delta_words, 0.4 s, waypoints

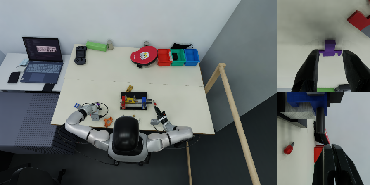R 144 1029 434, -48 4 88, -1 -100 4, 1. L -292 1097 459, -7 91 42, -99 -1 -15, 30. Camera 1126, 2 88 48, 100 -2 0

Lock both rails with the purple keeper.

R right 0 tipaway 0 open 1 L left 2 down 15 away 6 tipaway 0 close 1
